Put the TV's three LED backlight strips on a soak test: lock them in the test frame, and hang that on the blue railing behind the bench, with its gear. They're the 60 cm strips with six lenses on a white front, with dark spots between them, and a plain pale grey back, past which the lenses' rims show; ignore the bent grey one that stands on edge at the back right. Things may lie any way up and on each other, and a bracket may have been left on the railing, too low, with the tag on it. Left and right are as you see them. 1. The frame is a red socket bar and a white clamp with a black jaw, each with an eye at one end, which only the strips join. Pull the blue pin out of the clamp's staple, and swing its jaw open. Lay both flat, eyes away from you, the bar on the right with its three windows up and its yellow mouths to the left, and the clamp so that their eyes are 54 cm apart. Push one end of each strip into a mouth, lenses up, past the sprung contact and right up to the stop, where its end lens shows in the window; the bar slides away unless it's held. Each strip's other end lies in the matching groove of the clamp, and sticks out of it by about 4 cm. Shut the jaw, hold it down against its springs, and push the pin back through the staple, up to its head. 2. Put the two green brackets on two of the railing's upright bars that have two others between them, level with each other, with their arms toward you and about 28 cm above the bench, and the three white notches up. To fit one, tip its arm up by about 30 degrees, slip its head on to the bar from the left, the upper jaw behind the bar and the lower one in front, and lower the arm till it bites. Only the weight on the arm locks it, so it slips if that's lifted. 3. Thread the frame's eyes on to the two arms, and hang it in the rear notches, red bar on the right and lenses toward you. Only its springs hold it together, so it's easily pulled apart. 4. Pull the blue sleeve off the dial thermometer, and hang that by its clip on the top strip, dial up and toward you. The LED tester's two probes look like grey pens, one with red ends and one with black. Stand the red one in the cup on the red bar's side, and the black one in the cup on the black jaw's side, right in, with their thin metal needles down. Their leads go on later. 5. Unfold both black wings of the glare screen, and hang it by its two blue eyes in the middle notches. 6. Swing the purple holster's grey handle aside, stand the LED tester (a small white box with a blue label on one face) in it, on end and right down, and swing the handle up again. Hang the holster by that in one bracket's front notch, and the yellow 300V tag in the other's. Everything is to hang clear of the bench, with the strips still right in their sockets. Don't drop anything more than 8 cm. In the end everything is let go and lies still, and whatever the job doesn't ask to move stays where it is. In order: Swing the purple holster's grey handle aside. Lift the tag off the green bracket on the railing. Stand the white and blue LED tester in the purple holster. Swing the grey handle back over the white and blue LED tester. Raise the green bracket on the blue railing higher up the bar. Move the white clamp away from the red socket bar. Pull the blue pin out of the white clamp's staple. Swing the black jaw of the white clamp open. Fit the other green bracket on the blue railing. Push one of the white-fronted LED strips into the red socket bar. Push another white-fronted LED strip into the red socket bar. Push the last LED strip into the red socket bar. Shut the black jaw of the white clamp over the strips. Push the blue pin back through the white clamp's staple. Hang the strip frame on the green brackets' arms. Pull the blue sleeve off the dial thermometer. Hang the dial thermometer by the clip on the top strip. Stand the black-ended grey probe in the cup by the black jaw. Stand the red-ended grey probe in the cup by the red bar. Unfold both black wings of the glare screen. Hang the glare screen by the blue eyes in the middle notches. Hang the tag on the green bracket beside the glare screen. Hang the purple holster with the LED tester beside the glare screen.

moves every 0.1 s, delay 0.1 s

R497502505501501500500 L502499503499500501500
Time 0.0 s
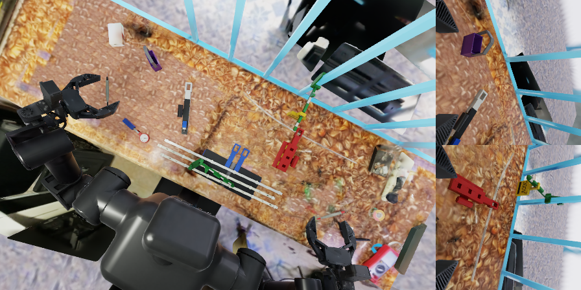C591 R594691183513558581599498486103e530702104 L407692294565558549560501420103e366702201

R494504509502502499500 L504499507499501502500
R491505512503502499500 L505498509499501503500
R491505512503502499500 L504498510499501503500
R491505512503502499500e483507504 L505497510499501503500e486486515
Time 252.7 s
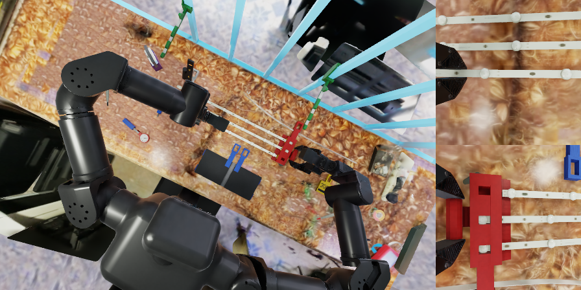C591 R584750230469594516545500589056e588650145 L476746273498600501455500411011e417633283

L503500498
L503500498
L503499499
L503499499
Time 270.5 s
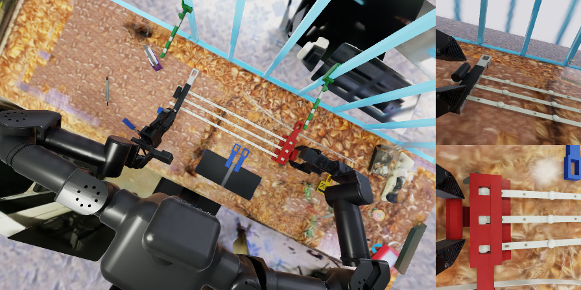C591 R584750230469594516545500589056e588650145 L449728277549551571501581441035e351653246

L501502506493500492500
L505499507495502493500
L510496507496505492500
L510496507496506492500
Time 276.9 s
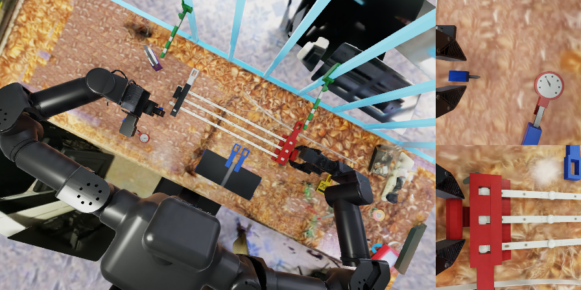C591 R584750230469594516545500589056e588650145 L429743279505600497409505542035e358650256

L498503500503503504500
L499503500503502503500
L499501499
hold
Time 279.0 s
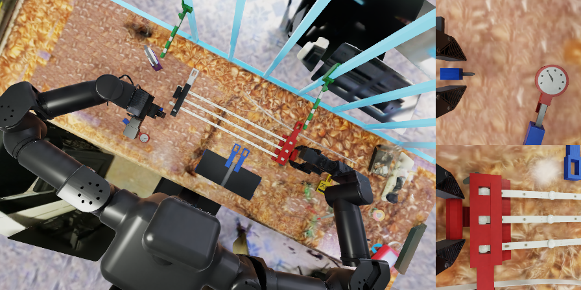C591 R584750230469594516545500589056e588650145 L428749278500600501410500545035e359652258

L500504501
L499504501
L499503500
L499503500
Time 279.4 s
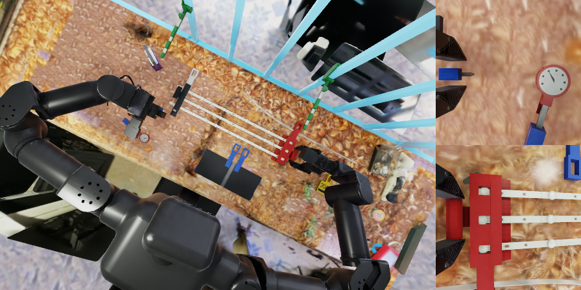C591 R584750230469594516545500589056e588650145 L428750279500600501410500545035e360652258

L499502500
hold
hold
hold
L499501501499500501464
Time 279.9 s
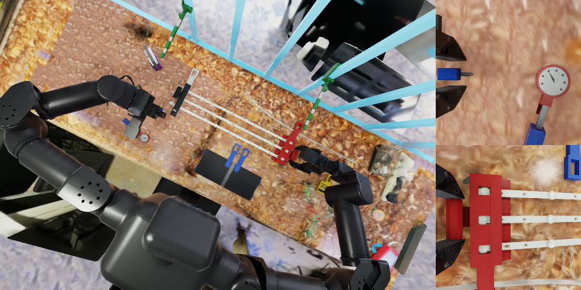C591 R584750230469594516545500589056e588650145 L428750278500600501410500545035e360652258

L500500500499500501464
L501500500500500500475
L500500500500500500483
L500500500500500500483
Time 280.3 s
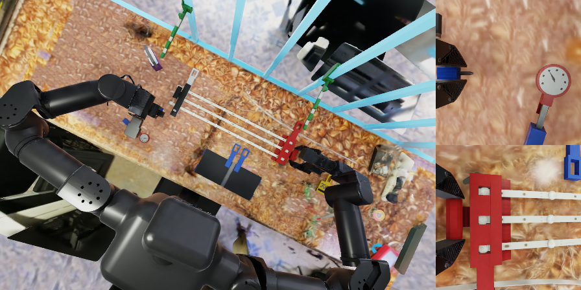C591 R584750230469594516545500589056e588650145 L428750279500600500410500544017e360652259

L500499500500500500483
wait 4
L505482502
L511464504
L524461513
L532468517501502499490
L529482514
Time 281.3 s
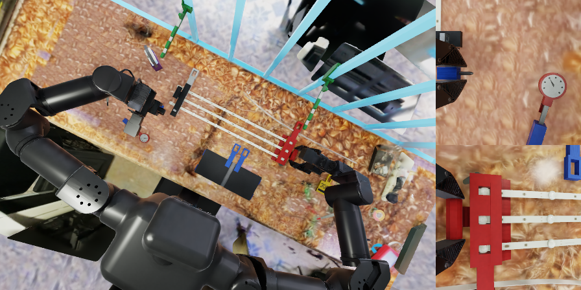C591 R584750230469594516545500589056e588650145 L433738281499600499410499544017e362652260

L521493510
L515498507
L515498507
L514498506
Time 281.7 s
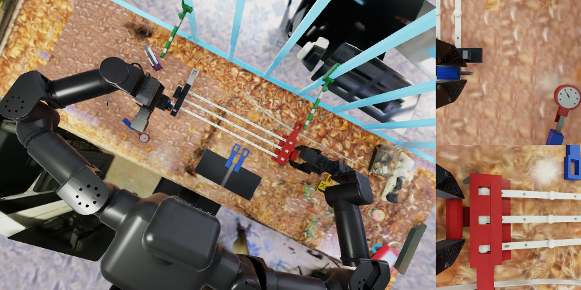C591 R584750230469594516545500589056e588650145 L442735284499600499411500545018e368654266

L513498506
L511498505
L508499504
L506502503
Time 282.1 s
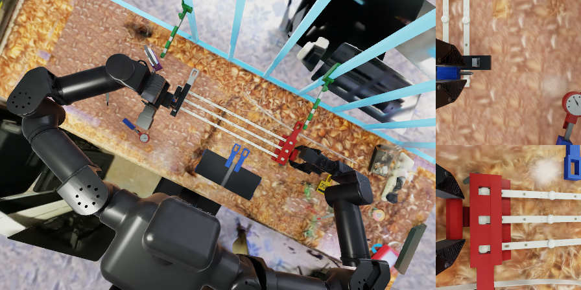C591 R584750230469594516545500589056e588650145 L446735286499600500411500546018e372655268

L505505502
L505506502500501499490e504508501
L504506501e504508501
L503507500
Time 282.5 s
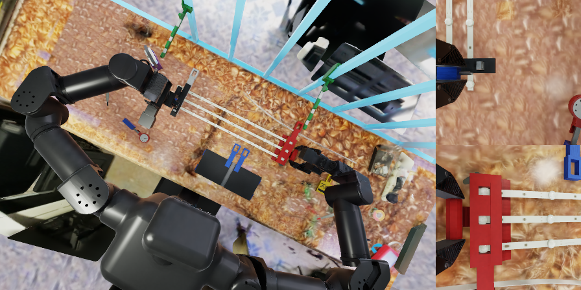C591 R584750230469594516545500589056e588650145 L447736287500600500411500546018e373656269

L503506500
L504505501
L504505500
L503504500
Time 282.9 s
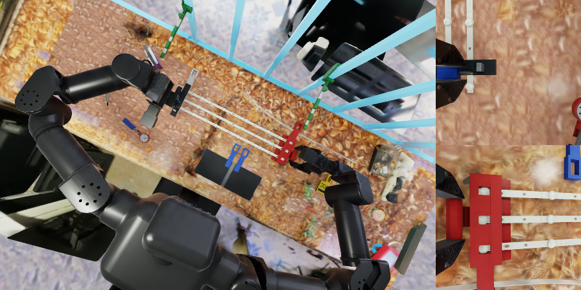C591 R584750230469594516545500589056e588650145 L449738287500600500411500546018e374657270

L502504500
L502504501
L502504500
L502503500
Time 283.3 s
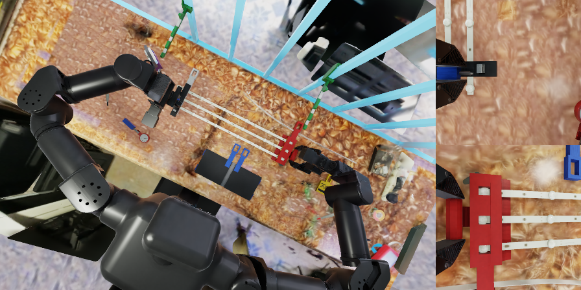C591 R584750230469594516545500589056e588650145 L449739287500600500411500546018e375658270

L502503500
L502503501
L502503500
L502503500
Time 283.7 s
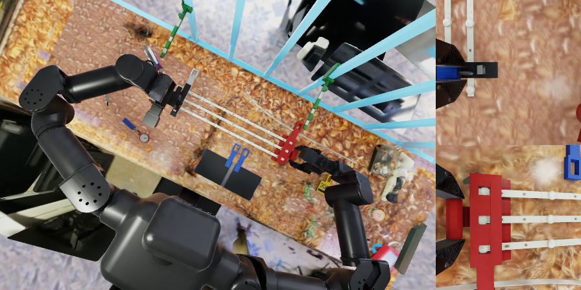C591 R584750230469594516545500589056e588650145 L450740288500600500411500546018e376658271

L502503500
L502503501
L502503501
L502503500
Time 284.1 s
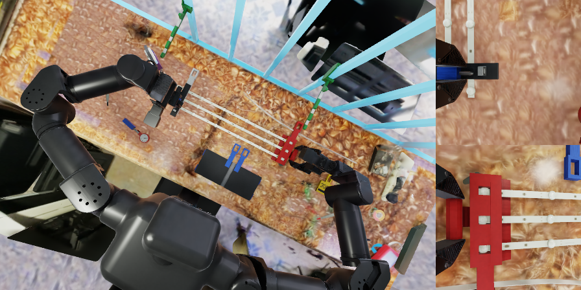C591 R584750230469594516545500589056e588650145 L451741288500600500411500546018e376659271

L502503500
L501502500
hold
hold
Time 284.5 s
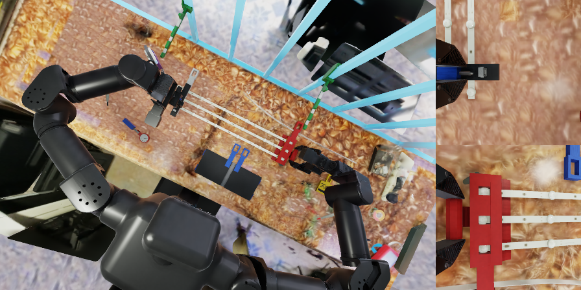C591 R584750230469594516545500589056e588650145 L451741288500600500411500546018e377659271

hold
L500502499
L500503499
L500503499
L501503499
L501503499
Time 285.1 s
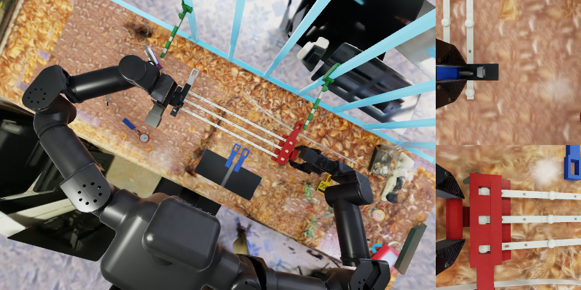C591 R584750230469594516545500589056e588650145 L451742288500600500411500546018e376659271

L500503498500499500490
L500502499
L500501498
hold
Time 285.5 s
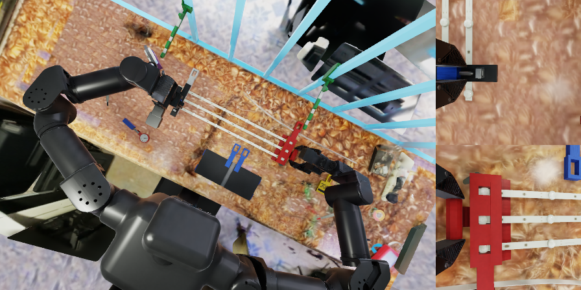C591 R584750230469594516545500589056e588650145 L451743288500600500411500545018e376660271

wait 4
L500502500
hold
hold
hold
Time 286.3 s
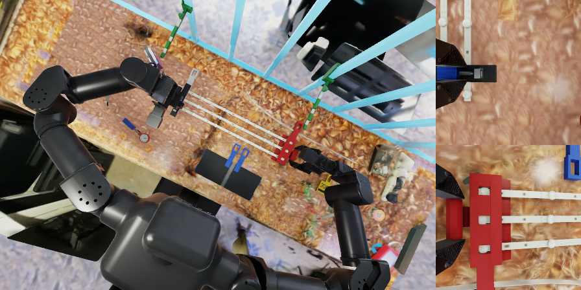C591 R584750230469594516545500589056e588650145 L451743287500600500411500546018e376660271

L500504501
L500506501
L500505499
L500503499
L500502499
